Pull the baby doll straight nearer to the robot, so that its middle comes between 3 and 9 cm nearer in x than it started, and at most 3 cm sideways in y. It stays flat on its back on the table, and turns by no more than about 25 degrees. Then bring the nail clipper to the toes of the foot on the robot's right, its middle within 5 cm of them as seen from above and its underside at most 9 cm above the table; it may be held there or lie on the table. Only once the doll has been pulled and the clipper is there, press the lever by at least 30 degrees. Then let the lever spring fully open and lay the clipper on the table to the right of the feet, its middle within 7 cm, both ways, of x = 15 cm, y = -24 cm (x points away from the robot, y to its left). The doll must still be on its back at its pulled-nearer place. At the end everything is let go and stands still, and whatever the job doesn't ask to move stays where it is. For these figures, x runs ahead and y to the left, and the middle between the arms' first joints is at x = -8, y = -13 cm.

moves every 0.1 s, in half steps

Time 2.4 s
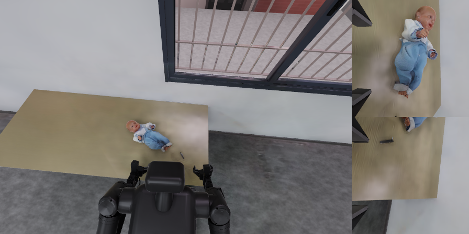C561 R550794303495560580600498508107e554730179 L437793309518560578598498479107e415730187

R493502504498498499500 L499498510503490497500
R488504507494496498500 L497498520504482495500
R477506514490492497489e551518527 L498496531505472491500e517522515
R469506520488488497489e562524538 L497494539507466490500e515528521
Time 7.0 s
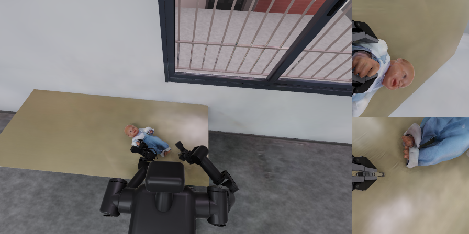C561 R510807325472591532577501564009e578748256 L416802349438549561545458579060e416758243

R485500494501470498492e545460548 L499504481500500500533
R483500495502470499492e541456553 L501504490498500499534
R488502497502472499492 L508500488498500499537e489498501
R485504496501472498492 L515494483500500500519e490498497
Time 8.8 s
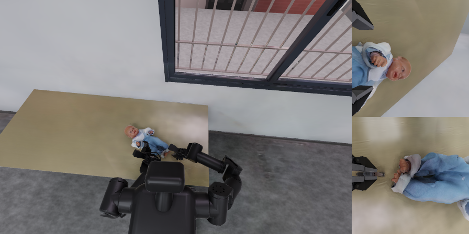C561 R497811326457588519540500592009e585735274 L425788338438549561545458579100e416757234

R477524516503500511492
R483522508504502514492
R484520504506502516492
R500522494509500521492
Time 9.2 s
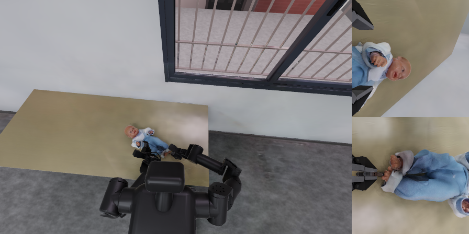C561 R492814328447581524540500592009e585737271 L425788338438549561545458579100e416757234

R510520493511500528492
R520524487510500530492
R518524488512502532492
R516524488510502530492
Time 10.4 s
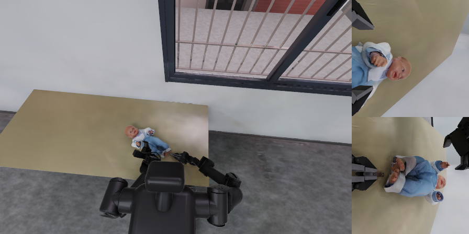C561 R496820326417542536540500592009e586744256 L425788338438549561545458579100e416757234

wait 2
R499496502492500485492
R498490501486500469492
R498486501485500465491
R498486501485500465491
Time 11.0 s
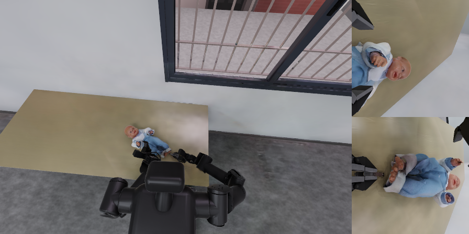C561 R495818327427561532541501591009e589740260 L425788338438549561545458579100e416757234

R495488503485498465491
R493488502487498465491
R493486502487498465491
R496484501485498465491
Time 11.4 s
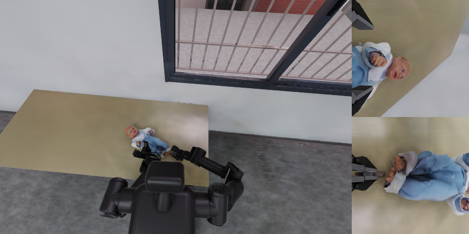C561 R494816327446581524540500592009e587737269 L425788338438549561545458579100e416757234

R502478499485498465491
R509472498486500467491
R530464481495500482491e502494507
R548460462
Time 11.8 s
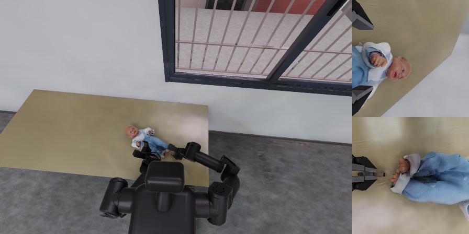C561 R499810324461590517540500592009e584736274 L425788338438549561545458579100e416757234

R572482429
R571494412
R567500402
R567500402
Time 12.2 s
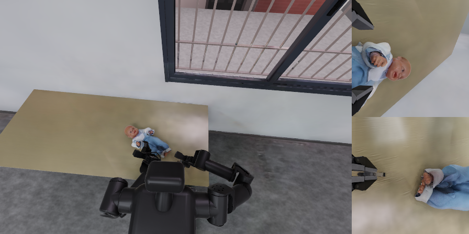C561 R512808308461590518540499592009e598731262 L425788338438549561545458579100e416757234

R553518421
R539536442
R519536468
R510526486
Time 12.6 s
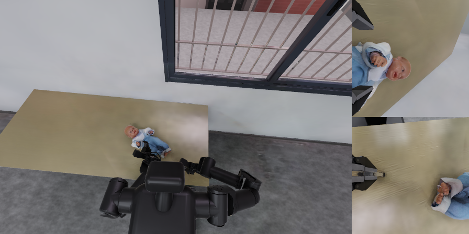C561 R519813299462591518540499592009e604727254 L425788338438549561545458579100e416757234

R501512496498500501527
R497504497498500501527
R499502498500500500522e496508493
R499502498500500500506e496508493
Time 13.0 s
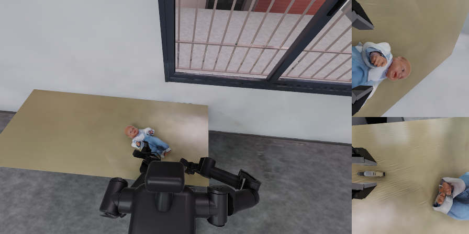C561 R519814298461591517540500592034e604727253 L425788338438549561545458579100e416757234

R497500497
hold
hold
R505476495500500500506
R512452493500500500506
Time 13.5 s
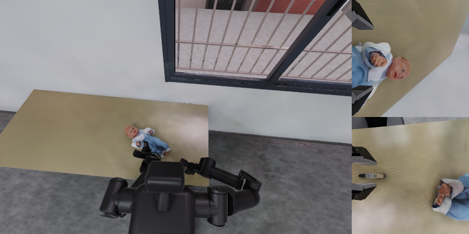C561 R520811297461591517540500592038e605726252 L425788338438549561545458579100e416757234

R518440495500500500507
R520438495
R521436498
R524436496
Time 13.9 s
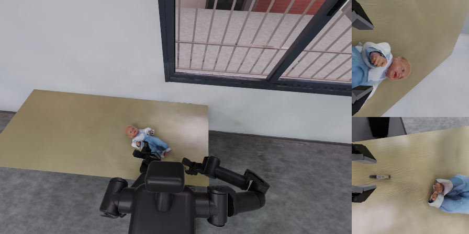C561 R523799295461591516540501592043e609719251 L425788338438549561545458579100e416757234

R516462500
R507488504
hold
hold
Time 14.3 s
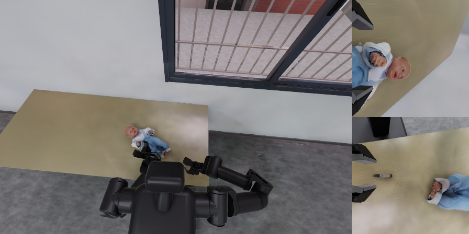C561 R525796295461591516540500592043e611716250 L425788338438549561545458579100e416757234

hold
hold
hold
hold
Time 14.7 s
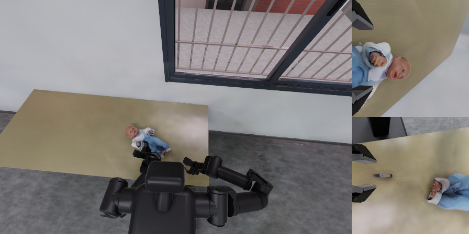C561 R525796295461591517540500592043e611716250 L425788338438549561545458579100e416757234

hold
hold
hold
hold
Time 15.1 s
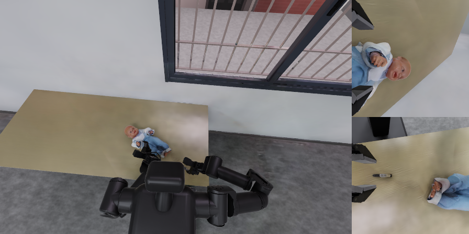C561 R525796296461591517540500592043e611716250 L425788338438549561545458579100e416757234

hold
hold
hold
hold
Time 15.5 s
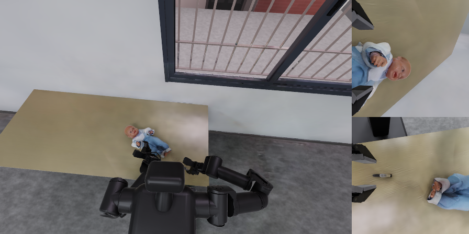C561 R525796296461591517540500592043e611716250 L425788338438549561545458579100e416757234

done
